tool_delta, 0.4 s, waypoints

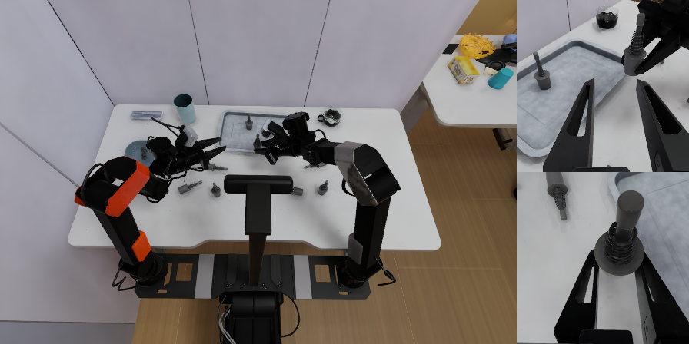R 12 761 526, -77 54 34, 41 1 91, 26. L -105 704 499, 86 9 50, 51 -4 -86, 31. Camera 873, 2 87 49, 100 -2 0

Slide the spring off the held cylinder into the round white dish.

R521495505498502499488 L502512532492506502501
